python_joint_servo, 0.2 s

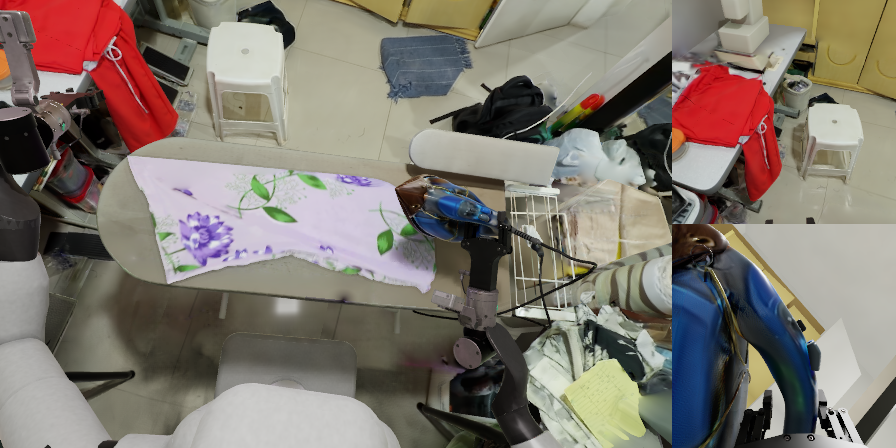R joints -33 55 -1 -116 -14 -9 -46, 428 -322 205, 89 10 44, -29 -63 72, 40. L joints -36 46 5 -87 -70 66 33, 595 478 158, 77 18 -62, 23 -97 0, 32. Camera 150 20 863, 33 -8 -94, 9 -99 12
right.servo_j([-0.569, 0.956, -0.024, -2.031, -0.252, -0.155, -0.798])
right.gripper.move(0.040)
left.servo_j([-0.625, 0.802, 0.095, -1.527, -1.228, 1.145, 0.577])
left.gripper.move(0.032)

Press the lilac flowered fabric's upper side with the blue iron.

right.servo_j([-0.548, 0.809, -0.007, -2.051, -0.138, -0.179, -0.865])
right.gripper.move(0.000)
